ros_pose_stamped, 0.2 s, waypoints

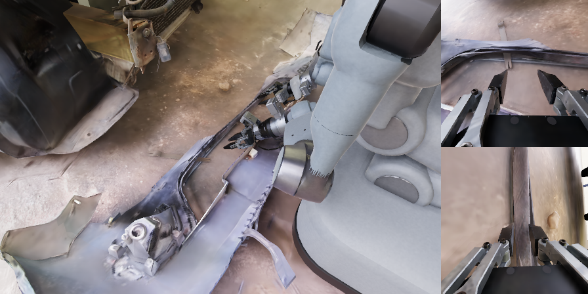R 418 -263 18, 74 35 -58, 62 -2 78, 23. L 363 53 77, 73 32 -61, 24 -95 -21, 47. Camera -46 689 954, 37 -53 -76, -82 -57 0
right_pose: {position: {x: 0.4178, y: -0.2635, z: 0.0177}, orientation: {x: 0.579, y: 0.674, z: 0.418, w: 0.189}}
right_gripper: {position: 0.0230}
left_pose: {position: {x: 0.3630, y: 0.0528, z: 0.0771}, orientation: {x: -0.894, y: -0.066, z: -0.418, w: 0.150}}
left_gripper: {position: 0.0471}

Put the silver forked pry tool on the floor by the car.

right_pose: {position: {x: 0.4318, y: -0.2609, z: 0.0333}, orientation: {x: 0.572, y: 0.668, z: 0.432, w: 0.200}}
right_gripper: {position: 0.0000}
left_pose: {position: {x: 0.3633, y: 0.0528, z: 0.0772}, orientation: {x: -0.894, y: -0.066, z: -0.417, w: 0.149}}
left_gripper: {position: 0.0482}
